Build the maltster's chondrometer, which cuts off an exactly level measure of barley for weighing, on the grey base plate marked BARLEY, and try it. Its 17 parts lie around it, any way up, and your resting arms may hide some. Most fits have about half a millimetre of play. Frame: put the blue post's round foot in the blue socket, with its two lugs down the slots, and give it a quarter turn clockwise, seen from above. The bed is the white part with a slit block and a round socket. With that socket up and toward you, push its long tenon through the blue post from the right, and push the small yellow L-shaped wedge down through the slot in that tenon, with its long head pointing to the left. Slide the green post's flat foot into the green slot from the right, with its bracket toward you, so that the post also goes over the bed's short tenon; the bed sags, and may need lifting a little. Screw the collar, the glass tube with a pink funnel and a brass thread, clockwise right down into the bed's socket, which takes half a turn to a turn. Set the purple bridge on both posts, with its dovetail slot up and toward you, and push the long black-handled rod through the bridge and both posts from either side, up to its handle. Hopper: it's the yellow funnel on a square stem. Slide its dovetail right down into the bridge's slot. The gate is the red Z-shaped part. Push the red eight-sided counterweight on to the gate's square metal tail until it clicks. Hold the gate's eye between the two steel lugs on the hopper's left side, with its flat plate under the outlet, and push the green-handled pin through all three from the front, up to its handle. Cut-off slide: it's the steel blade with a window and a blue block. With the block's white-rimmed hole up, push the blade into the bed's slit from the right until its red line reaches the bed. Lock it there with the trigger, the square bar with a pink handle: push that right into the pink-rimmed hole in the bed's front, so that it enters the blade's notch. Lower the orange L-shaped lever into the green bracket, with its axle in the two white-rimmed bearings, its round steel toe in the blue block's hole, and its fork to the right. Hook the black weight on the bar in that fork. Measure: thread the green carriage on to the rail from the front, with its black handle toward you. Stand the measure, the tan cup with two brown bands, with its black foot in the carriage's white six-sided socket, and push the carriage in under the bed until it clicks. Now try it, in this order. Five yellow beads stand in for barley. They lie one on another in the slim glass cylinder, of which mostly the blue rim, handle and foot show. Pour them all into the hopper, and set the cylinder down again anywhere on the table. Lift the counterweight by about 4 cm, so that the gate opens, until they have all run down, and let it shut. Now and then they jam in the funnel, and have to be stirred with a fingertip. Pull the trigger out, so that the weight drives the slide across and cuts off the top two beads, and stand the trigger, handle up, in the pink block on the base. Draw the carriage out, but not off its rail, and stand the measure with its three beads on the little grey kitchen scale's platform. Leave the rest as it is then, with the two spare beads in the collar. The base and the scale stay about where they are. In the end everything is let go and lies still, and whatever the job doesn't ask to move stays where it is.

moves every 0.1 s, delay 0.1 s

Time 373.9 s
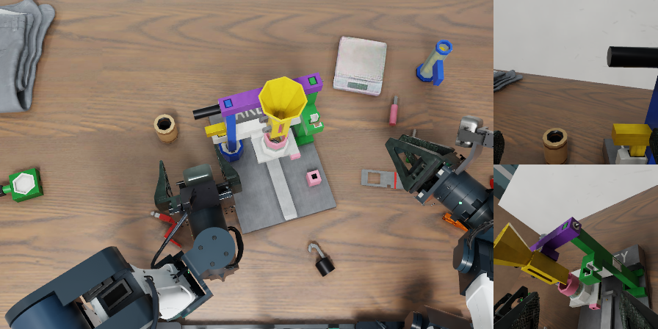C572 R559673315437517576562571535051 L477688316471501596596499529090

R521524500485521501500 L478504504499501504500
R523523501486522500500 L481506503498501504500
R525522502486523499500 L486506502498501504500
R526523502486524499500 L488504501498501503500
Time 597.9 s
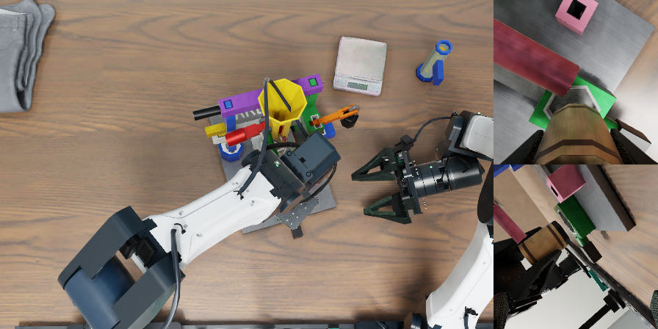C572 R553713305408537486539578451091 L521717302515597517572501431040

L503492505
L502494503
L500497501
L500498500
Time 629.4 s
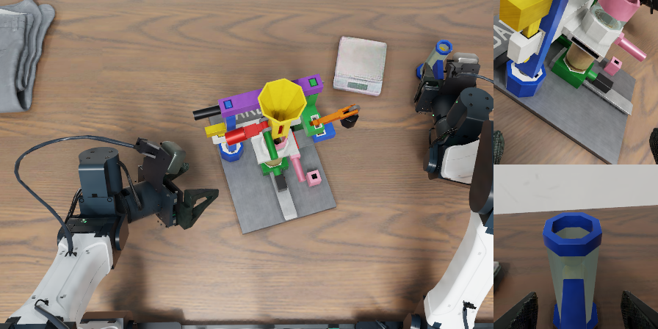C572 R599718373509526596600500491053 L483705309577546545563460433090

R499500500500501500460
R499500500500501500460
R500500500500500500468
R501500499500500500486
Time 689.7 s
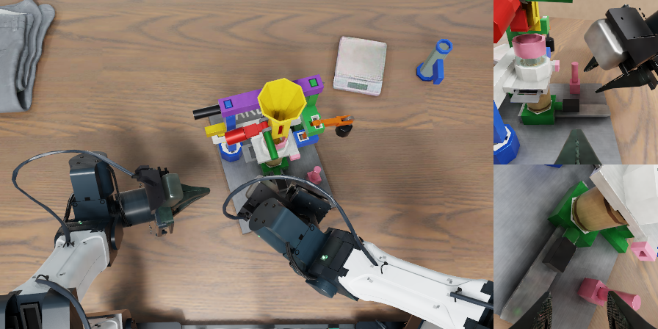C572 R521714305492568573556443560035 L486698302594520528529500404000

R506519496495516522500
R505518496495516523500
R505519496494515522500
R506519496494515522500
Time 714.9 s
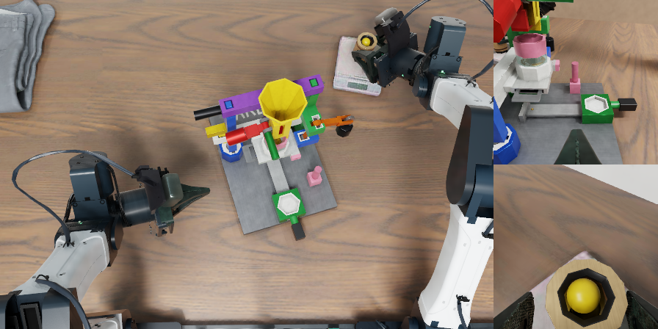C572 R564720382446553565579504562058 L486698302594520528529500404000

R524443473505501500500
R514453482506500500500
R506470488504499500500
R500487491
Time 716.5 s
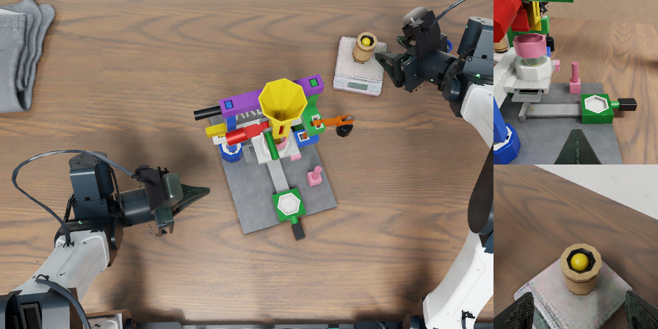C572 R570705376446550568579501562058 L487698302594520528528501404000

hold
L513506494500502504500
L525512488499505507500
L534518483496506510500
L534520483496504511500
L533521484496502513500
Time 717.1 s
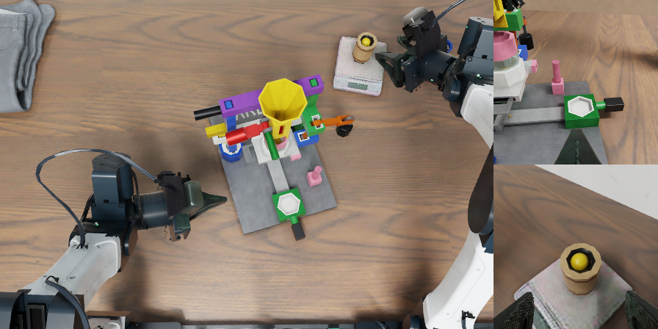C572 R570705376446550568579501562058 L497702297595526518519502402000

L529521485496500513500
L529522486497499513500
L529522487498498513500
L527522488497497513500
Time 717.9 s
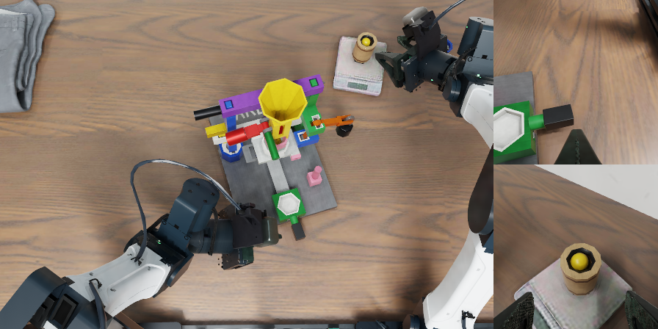C572 R570705376446550568579501562058 L518714282587548506507499400000

L524516502502495508500
L521512503502496506500
L517511505502495505500
L515510506502496504500
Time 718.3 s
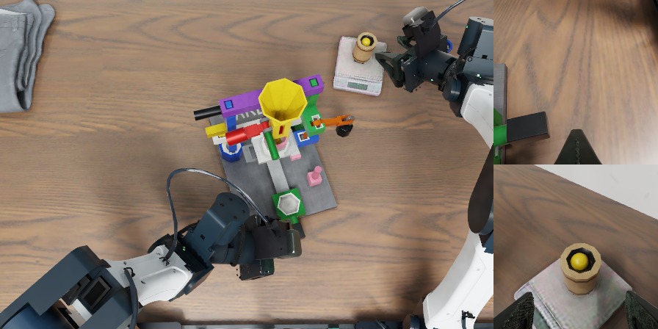C572 R570705376446550568579501562058 L525720280583555506508499400000

L514509506502496503500
L511508507502497502500
L509507507502497502500
L508507507502498501500
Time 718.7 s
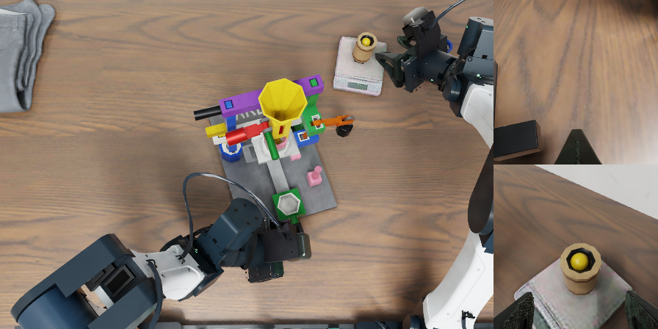C572 R570705376446550568579501562058 L527724280582558507509499400000

L507504506502498500500
L505504507502498500500
L504504507502498500500
L503506508
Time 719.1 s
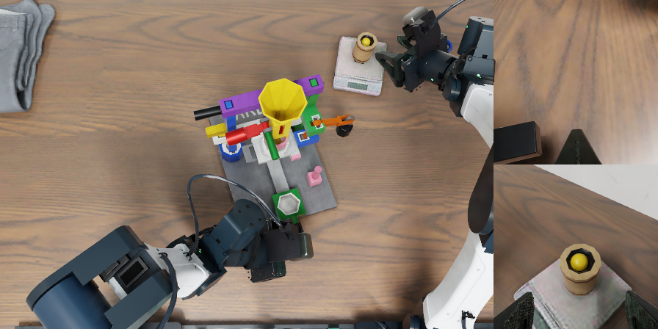C572 R570705376446550568579501562058 L528726280582557508510499400000

L503505507
L503502507
L503499506
L503498507503498500500
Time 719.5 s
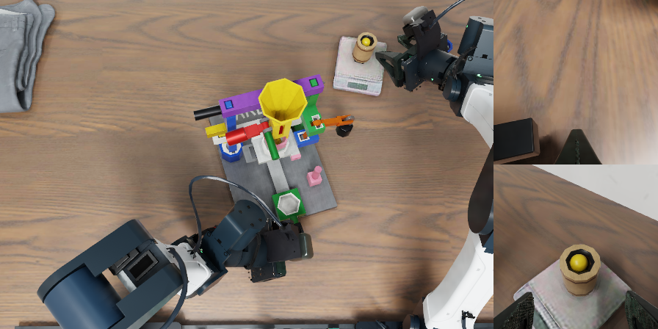C572 R570705376446550568579501562058 L528727280581558507510499400000

L503498507503498500500
L503498507502498500500
L503498506
L502499504
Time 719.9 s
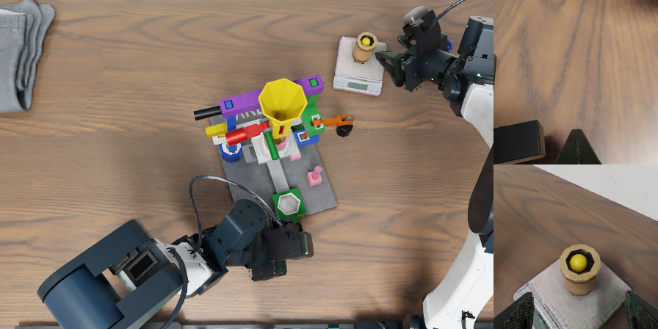C572 R570705376446550568579501562058 L529727282581557509511501401000

hold
hold
hold
hold
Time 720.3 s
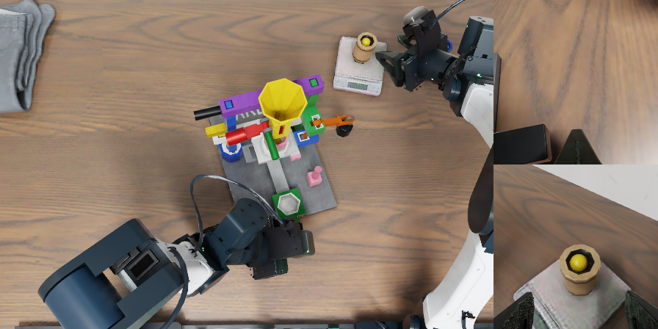C572 R570705376446550568579501562058 L529727283581558510512501401000

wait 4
L499500502
L499500505
L498500506
L497501506
L497501505
L497501504
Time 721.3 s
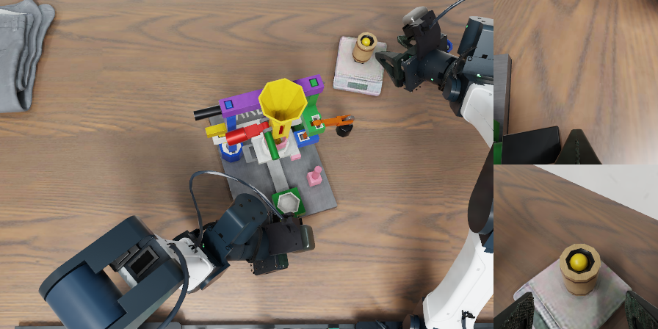C572 R570705376446550568579501562058 L528727285581558511513501401000

L497500506
L497500507
L497500507
L497500506
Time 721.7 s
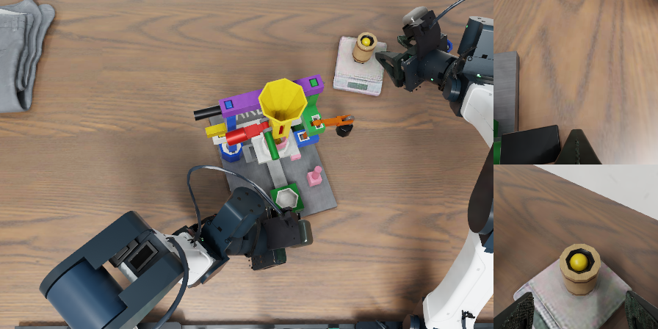C572 R570705376446550568579501562058 L528727287581558511513501401000

L498500504
hold
L498498496
L497496492
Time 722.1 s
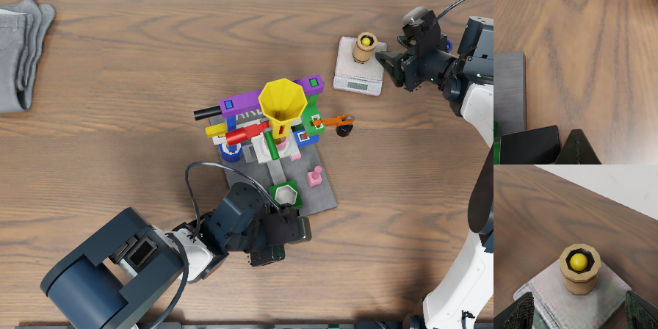C572 R570705376446550568579501562058 L527727288581558510512501401000

L489485491
L481473490
L477462490503501498500
L476460490503502497500
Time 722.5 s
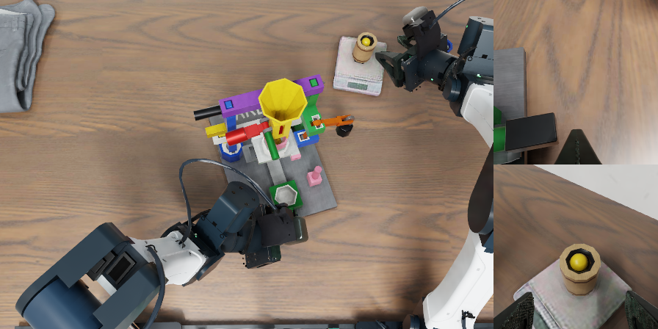C572 R570705376446550568579501562058 L523720287580559511514500401000

L483475489502503498500
L491489490501504498500
L495500490500504499500
L495503491499503499500
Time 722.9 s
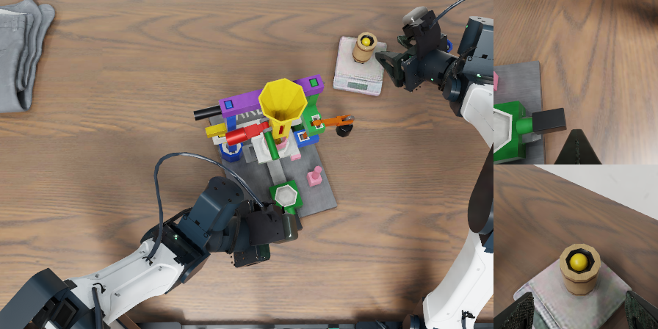C572 R570705376446550568579501562058 L520714286581558512514502401000

L496503491499503499500
L496503491499503499500
L497501493
L498499496
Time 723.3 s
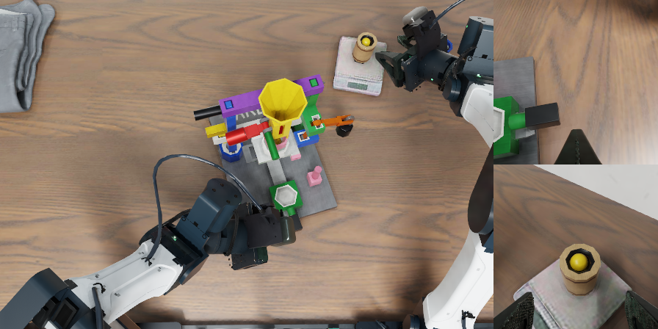C572 R570705376446550568579501562058 L519715284581558510511501401000

L499498498
hold
hold
hold
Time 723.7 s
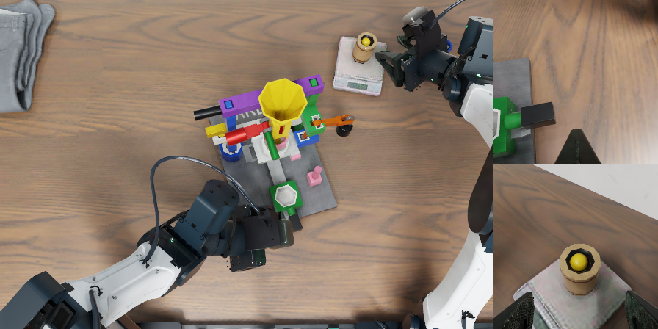C572 R570705376446550568579501562058 L519714284581557509511501401000

hold
L500500501500500501540
L500500501500500501540
L500500501500499500540
L501499501500499500540
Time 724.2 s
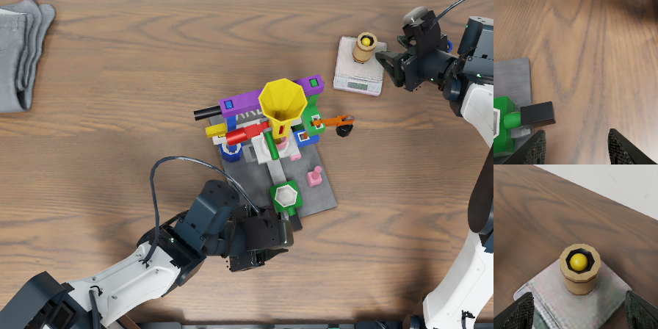C572 R570705376446550568579501562058 L519714284581557509510501401048

L500500501500499500540
L500500501500499500522
L500500501500499500507
hold
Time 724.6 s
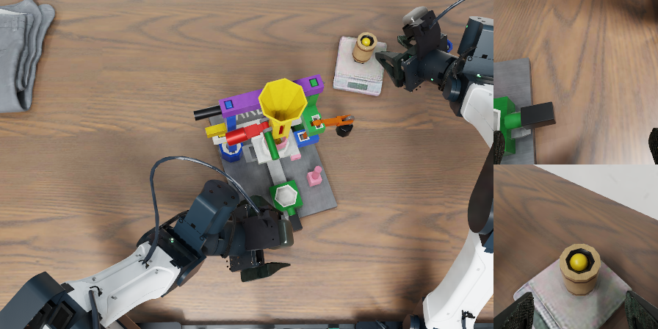C572 R570705376446550568579501562058 L519714284581557509510502401090

hold
hold
hold
hold
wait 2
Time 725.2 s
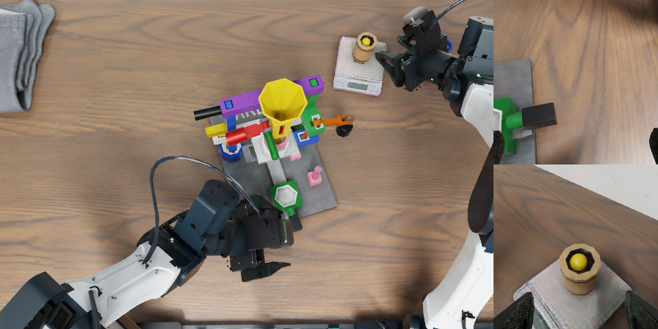C572 R570705376446550568579501562058 L519714284581557510511502401090

hold
hold
hold
hold
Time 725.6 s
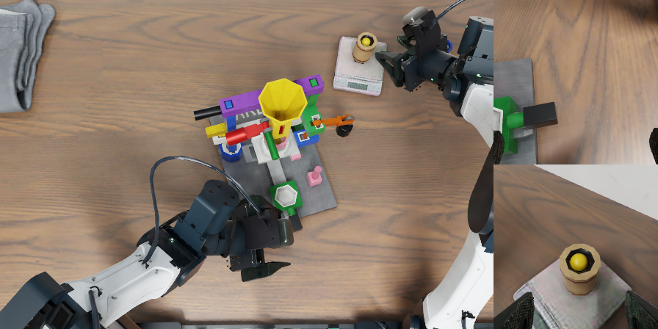C572 R570705376446550568579501562058 L519714284581557510511502401090

hold
hold
hold
hold
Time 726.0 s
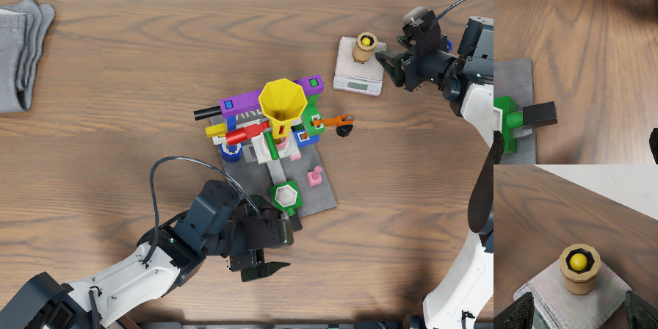C572 R570705376446550568579501562058 L519714284581557510511502401090

hold
hold
hold
hold
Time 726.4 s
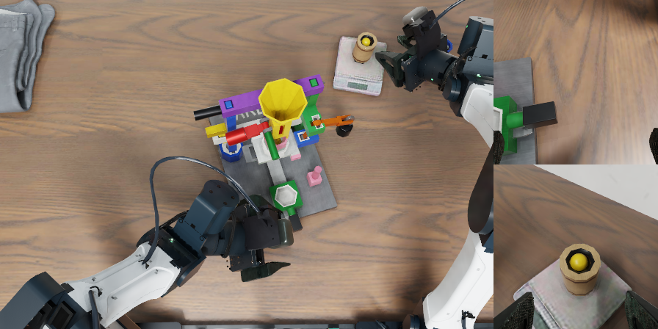C572 R570705376446550568579501562058 L519714284581557510511502401090

done
